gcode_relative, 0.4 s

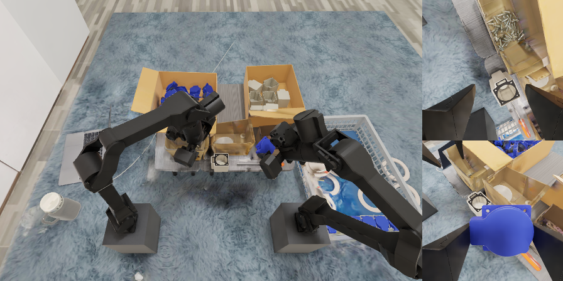R 169 -154 215, 47 54 -70, 75 -66 0, 59. L 213 60 160, 15 -7 -99, 89 -42 17, 56. Camera -197 15 822, 55 0 -84, 0 -100 0

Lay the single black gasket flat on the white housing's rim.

T1 G91 G1 X0.0 Y0.0 Z0.0 A0.0 B0.0 C0.0 S48.1
T2 G91 G1 X1.5 Y19.1 Z10.9 A-1.0 B-2.1 C-5.3 S56.2
